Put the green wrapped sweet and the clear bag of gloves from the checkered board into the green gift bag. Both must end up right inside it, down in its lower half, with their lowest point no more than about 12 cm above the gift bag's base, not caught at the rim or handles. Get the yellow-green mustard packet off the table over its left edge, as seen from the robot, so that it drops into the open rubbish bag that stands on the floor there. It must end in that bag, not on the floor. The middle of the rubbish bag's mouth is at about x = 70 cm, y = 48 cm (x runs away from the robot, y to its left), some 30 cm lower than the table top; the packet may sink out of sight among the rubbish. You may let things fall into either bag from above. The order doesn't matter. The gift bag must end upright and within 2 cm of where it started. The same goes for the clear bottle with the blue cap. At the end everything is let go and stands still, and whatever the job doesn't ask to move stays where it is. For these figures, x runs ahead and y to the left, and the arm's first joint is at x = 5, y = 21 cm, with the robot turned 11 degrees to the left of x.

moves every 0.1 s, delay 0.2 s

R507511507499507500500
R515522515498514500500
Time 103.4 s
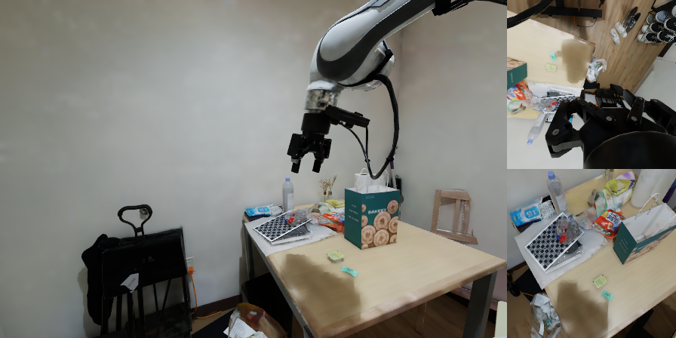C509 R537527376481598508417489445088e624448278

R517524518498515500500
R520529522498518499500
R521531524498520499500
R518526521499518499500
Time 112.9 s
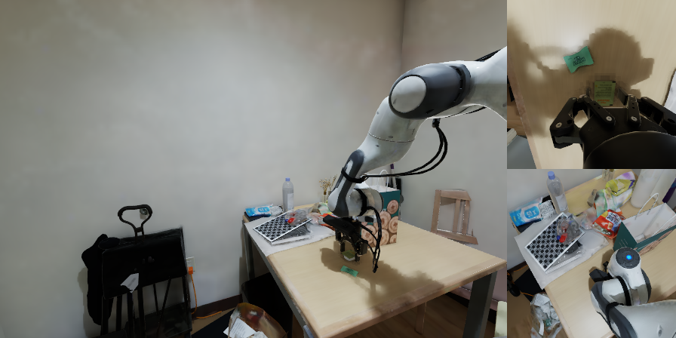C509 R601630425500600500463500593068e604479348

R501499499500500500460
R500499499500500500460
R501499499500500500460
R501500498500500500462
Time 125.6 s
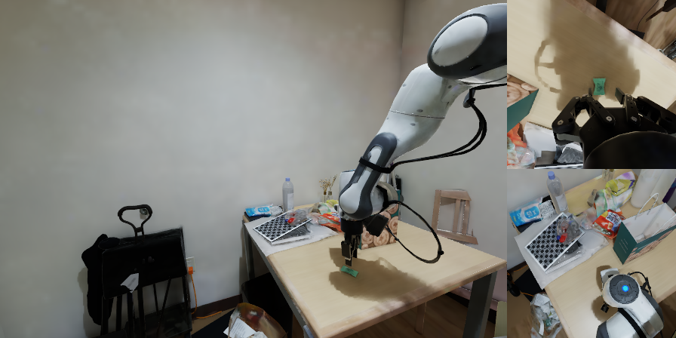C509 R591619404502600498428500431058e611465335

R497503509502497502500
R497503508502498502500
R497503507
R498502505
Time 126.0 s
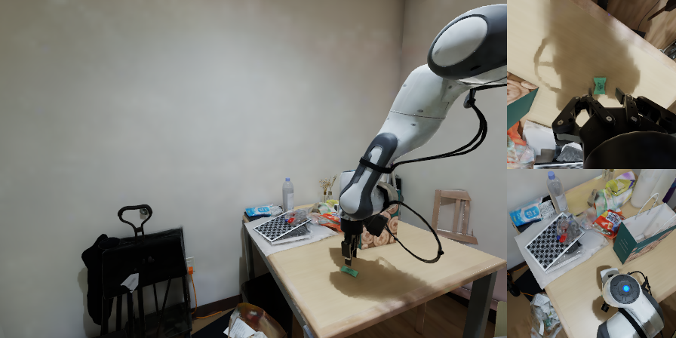C509 R591619405501600499429500430058e612465335

R498501504
R498500503
R499500502
hold
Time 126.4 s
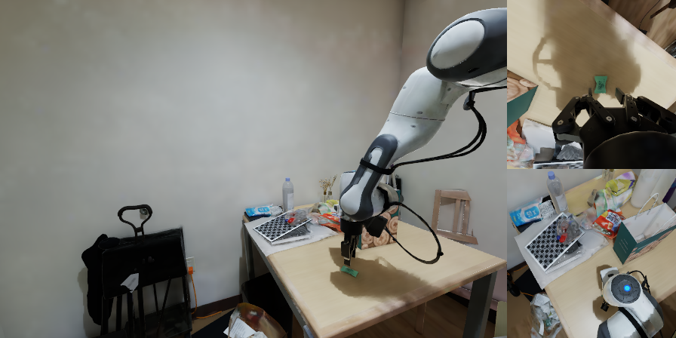C509 R590620406500600500430500429058e613466336

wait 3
R501509499
R501516499
R501521499
R502522500
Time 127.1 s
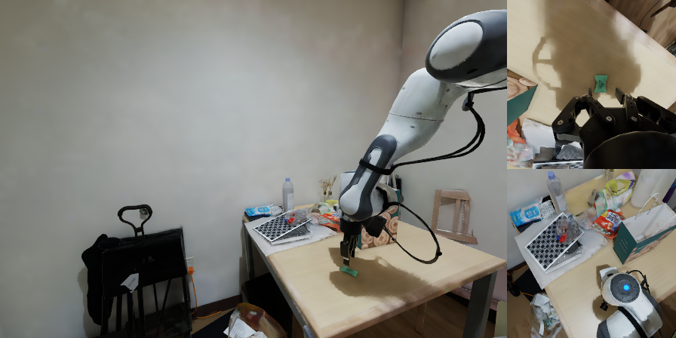C509 R590621406500600500430500429058e612467338

R502520502
R502516502
R501513503
R501511503
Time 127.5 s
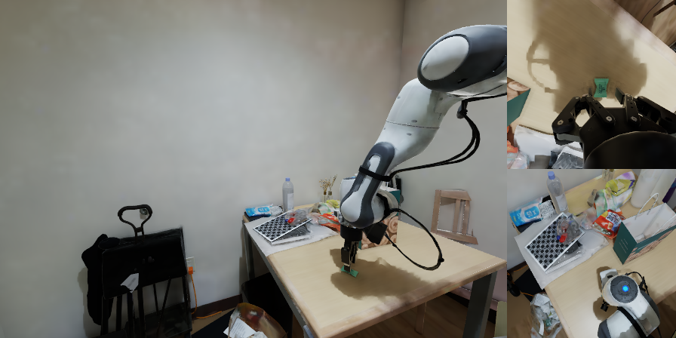C509 R590627405499600499430499428058e612470341

R501510502
R501510502
R500508502
R500505502
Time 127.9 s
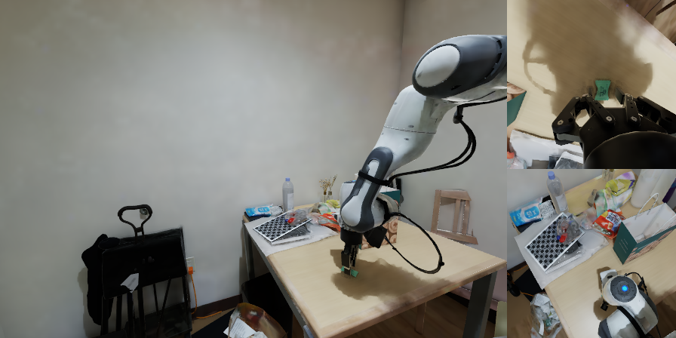C509 R590630405499600499430499428058e612472343

R500502502
R501501502
R501500502
hold
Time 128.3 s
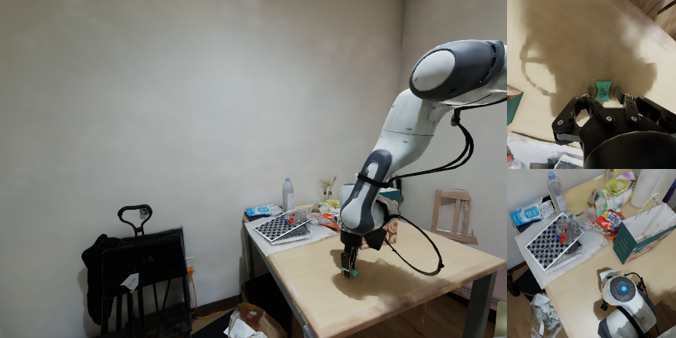C509 R590631405499600499430499428058e612473344

hold
hold
hold
hold
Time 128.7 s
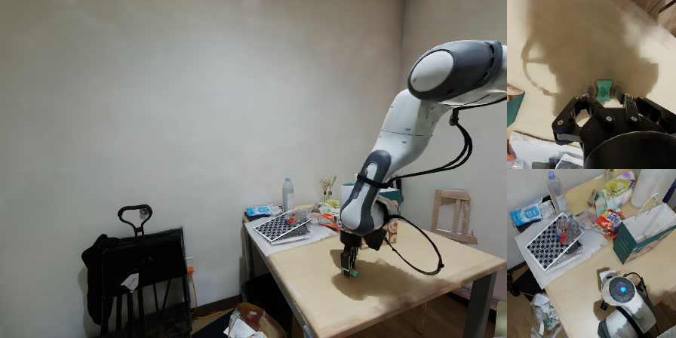C509 R590631406500600500430500429058e611473344

hold
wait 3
R500500500500500500460
R500500500500500500460
R500500500500500500460
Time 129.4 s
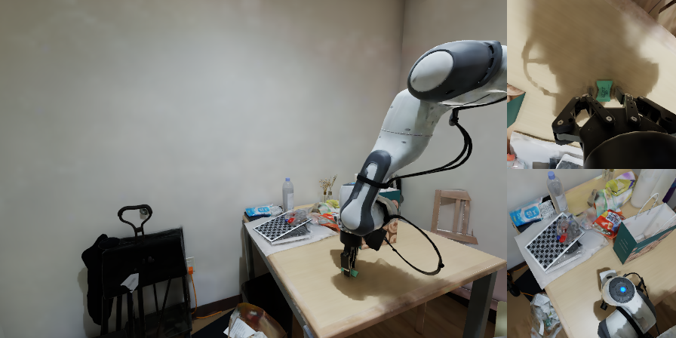C509 R591631406500600500429500429056e611473344

R500500500500500500460
R500500499500501500465
R500500499500501500467
R500500499500500500467
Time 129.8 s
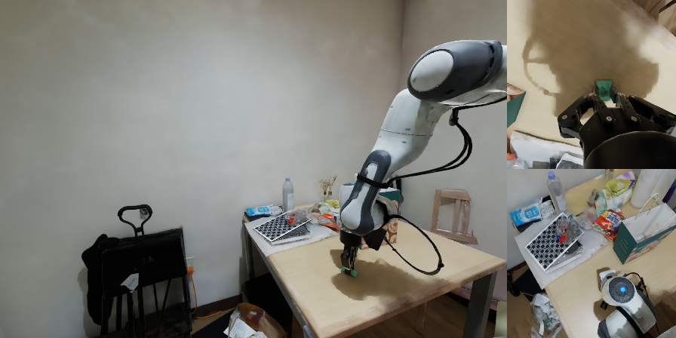C509 R590631406500600500429500429033e611473344

R500500499500500500467
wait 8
R501480500500503500490
R501460501500507500490
R502437504500511500490
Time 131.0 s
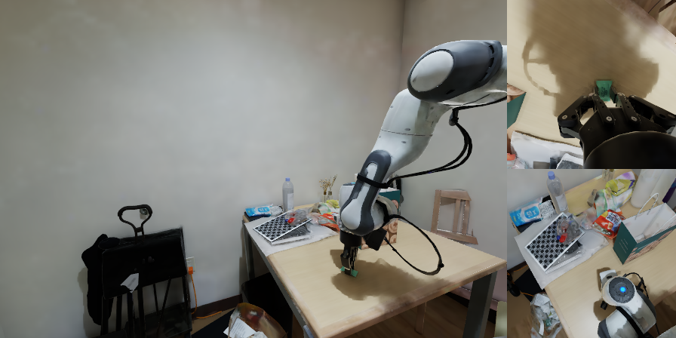C509 R590631406500600500429500430033e611471343

R504419504499513500490
R505410505498515501490
R507408506498515501490
R509412511497515501490
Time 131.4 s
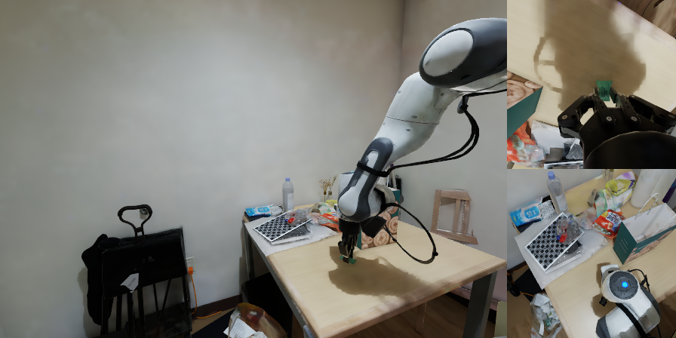C509 R591615411501600502422502438033e612465335

R510417517497515502490
R510423527497515502490
R511428534497516502490
R513435542497516503490
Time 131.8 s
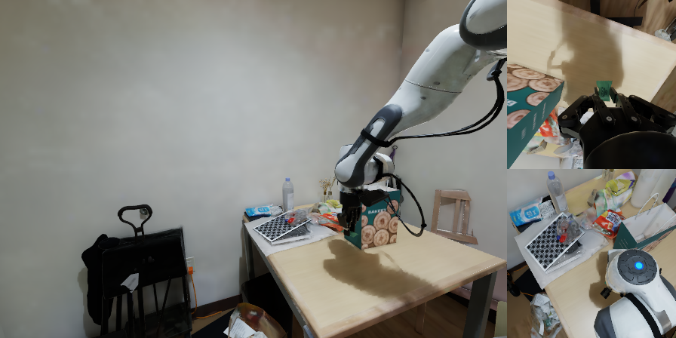C509 R595590417502600503414503450033e614457323

R513440547497515503490
R514444551497515503490
R514447555497515503490
R520453556496515504490
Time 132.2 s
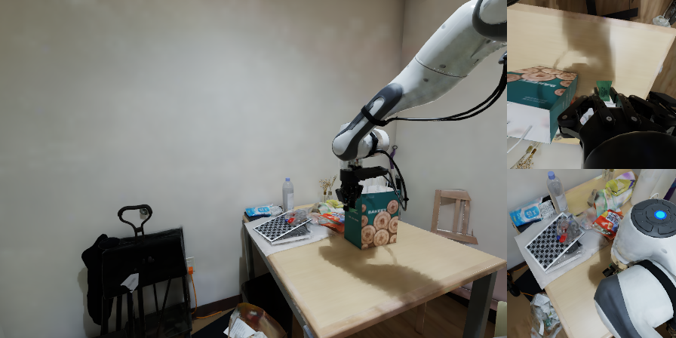C509 R600573428503600503408504462033e615455321

R526457557496514504490
R531469548496510504490
R532478540496506504490
R531485532496503505490
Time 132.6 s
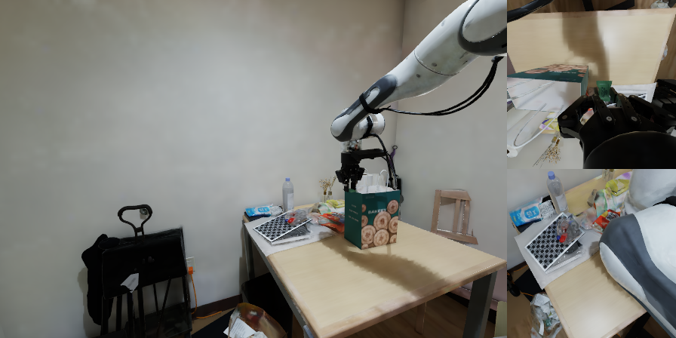C509 R611557445504600503403505477033e617459327

R520490523496501505490
R521493518497499505490
R521495514497498505490
R522495511497498505490
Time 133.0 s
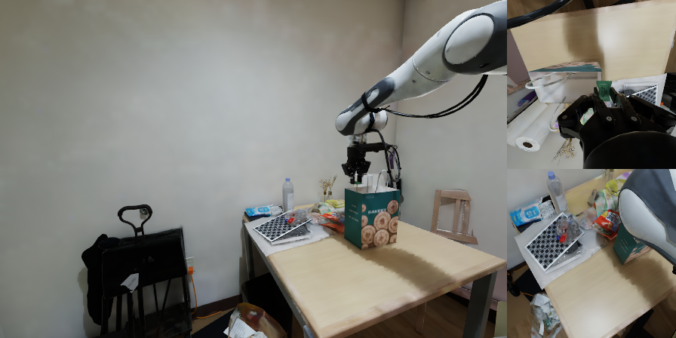C509 R621554452505600502402505482033e619462333

R520495509497497505490
R514496507497497506490
R509496506498497506490
R505497505498497506490
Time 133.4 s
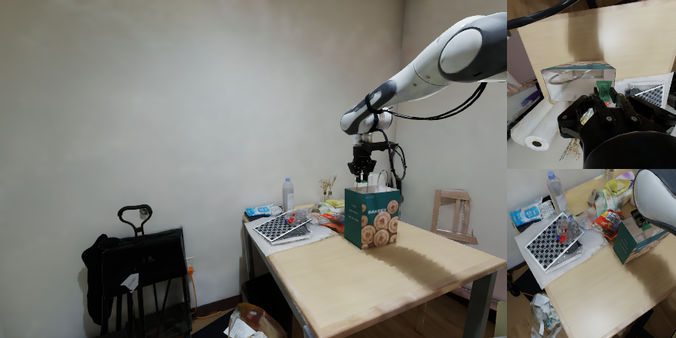C509 R631553455505600502402505482033e622464336

R503497504498497505490
R502496504497497505490
R502496503497498505490
R502496503498498505490
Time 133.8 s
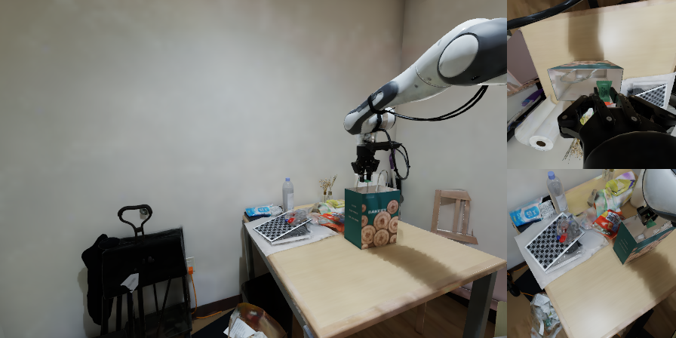C509 R635553456505600502402505482033e623465337

R503497503498497505490
R501497502498497506490
R498497502498497506490
R495497502498497506490
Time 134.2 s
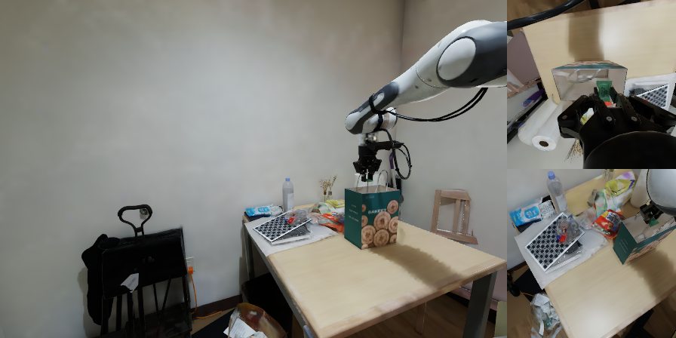C509 R637553457505600502402505482033e623466338

R493497501498497505540
R492497501498498505540
R492497500498498505540
R494497501498498504540
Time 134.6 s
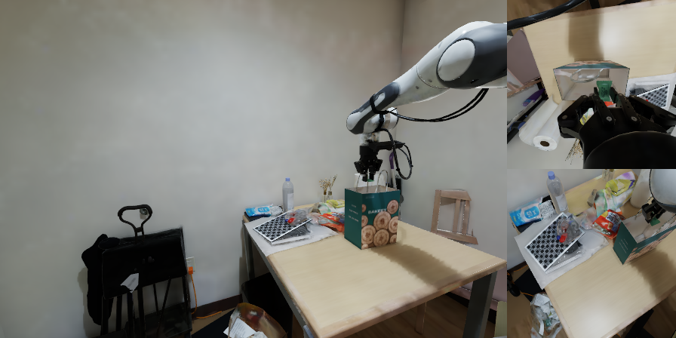C509 R638553457504600501402504481042e624466338

R497499501499498503538
R498500501499499502529
R499501501500500501520
R499501500500500500511
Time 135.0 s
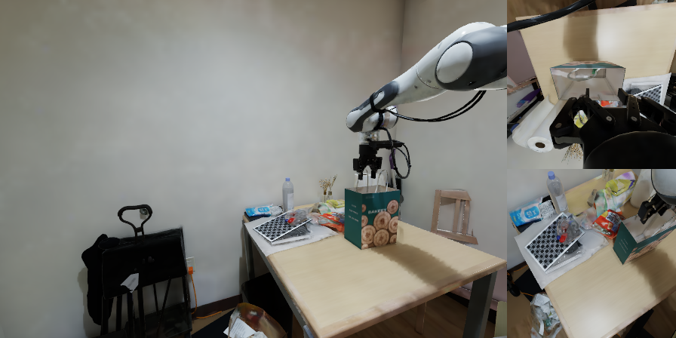C509 R637552457500600500402500479078e624467339

hold
hold
hold
hold
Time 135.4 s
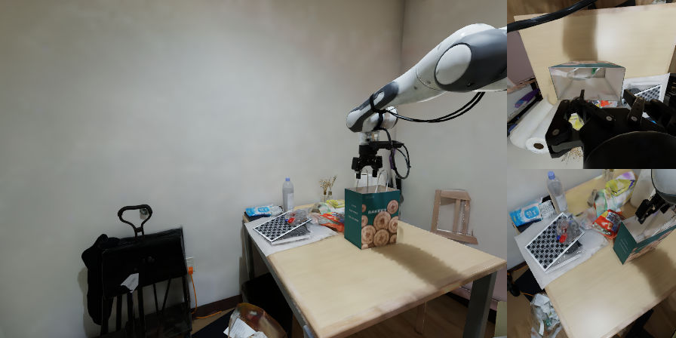C509 R636552458500600500402500479089e624467339

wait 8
R486499496
R471498493
R463498491
R456499488
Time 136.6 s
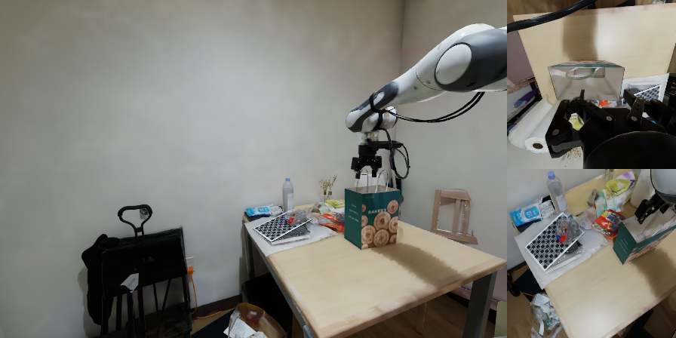C509 R634552458499600500402499479089e624467339

R455500487
R455501486
R468501489
R469504492
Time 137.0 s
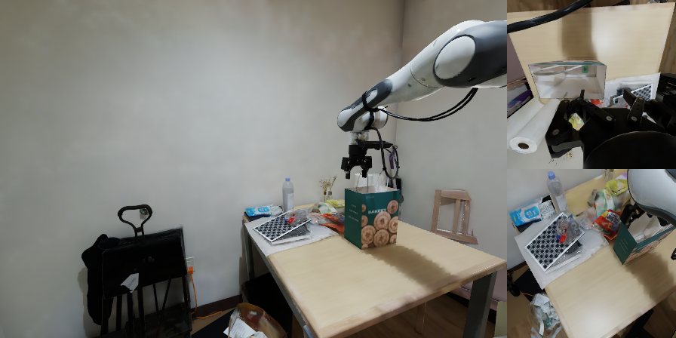C509 R619552456499600499402498479089e620466338

R467506495
R461508497
R469507498
R469511503504501499500
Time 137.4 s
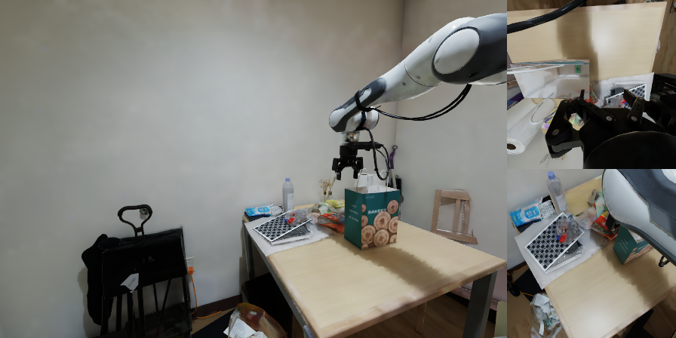C509 R608553454499600499402498479089e617465336

R468515508507501500500
R464519511509501500500
R472516508507501500500
R472519511509501500500
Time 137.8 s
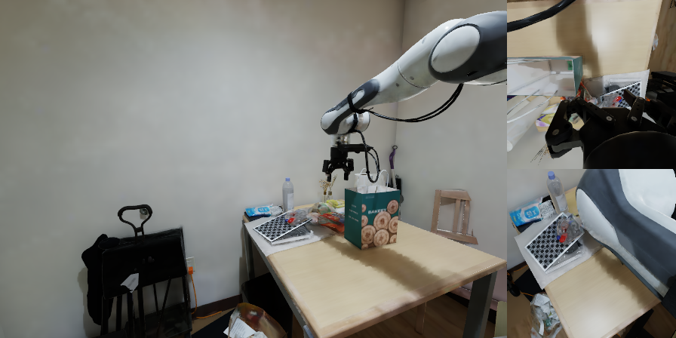C509 R599554455498600503402499479089e615465336

R472521517511500501500
R470525521514500501500
R477522516511500501500
R477525518511501501500
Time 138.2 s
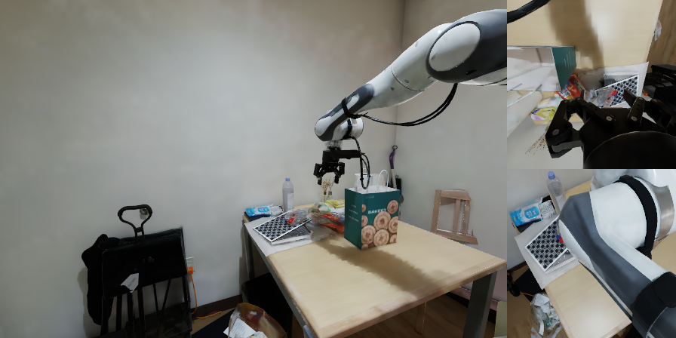C509 R588559460495599514402499478089e612466336

R477526521512501501500
R475528526514501502500
R480524520511500501500
R480526522511500501500
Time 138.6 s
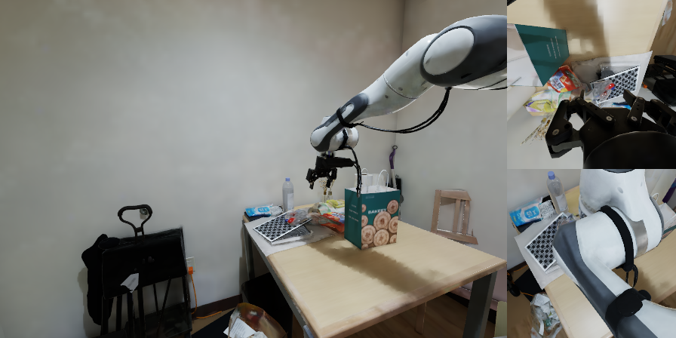C509 R580565466493596526403499478089e610468338

R479526525512500501500
R475528529514500502500
R481524522511501501500
R480526523511501501500
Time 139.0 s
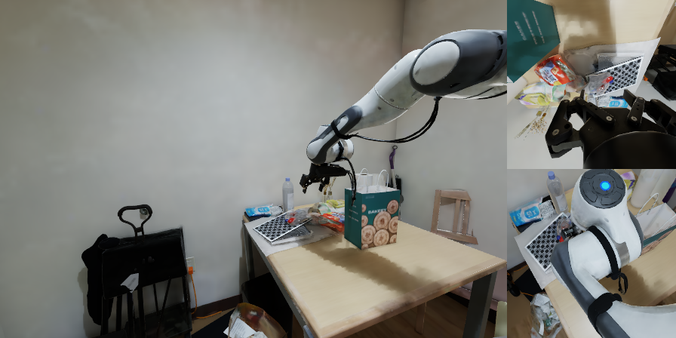C509 R573572473490592537403499477089e607471342

R480525526512501501500
R479525529513500501500
R481523527512500501500
R484521526510500500500
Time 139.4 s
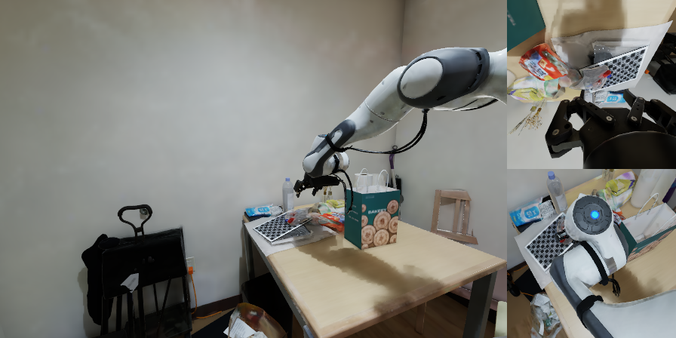C509 R566578478487587547403498476089e604477346

R487517525509501500500
R489514523508501500500
R490511521508500500500
R492510518507500499500
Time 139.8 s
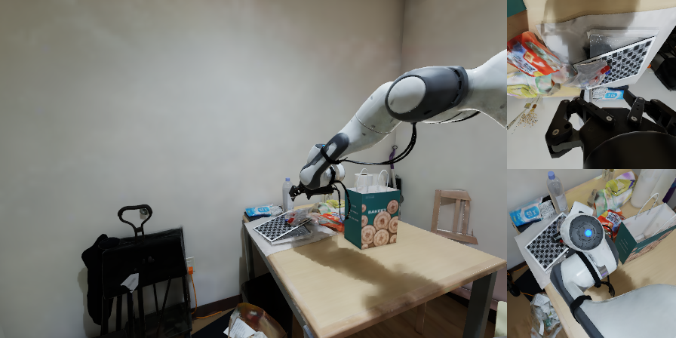C509 R561584483485583554403498476089e601482350

R493509516506500499500
R494508515505501499500
R494508515505501499500
R494508515505500499500
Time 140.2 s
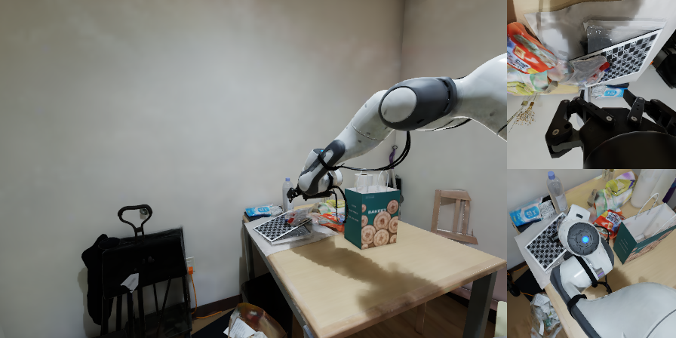C509 R558586485484581557403498476089e599486351

R496507513505500499500
R498506511504500499500
R499504509503500498500
R500503508503500498500
